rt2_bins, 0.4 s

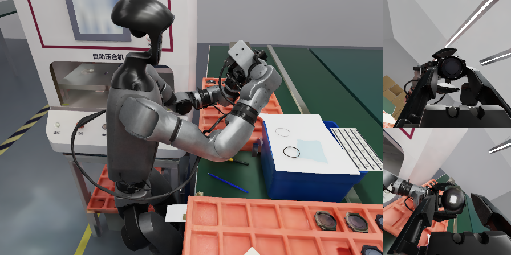R 317 89 338, 5 99 -9, 73 2 68, 66. L 319 93 329, 14 -47 87, -47 74 48, 51. Camera 33 -637 606, 14 82 -55, 99 -16 0

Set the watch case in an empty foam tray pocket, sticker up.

0 128 128 128 128 128 128 167 128 128 128 128 128 128 174
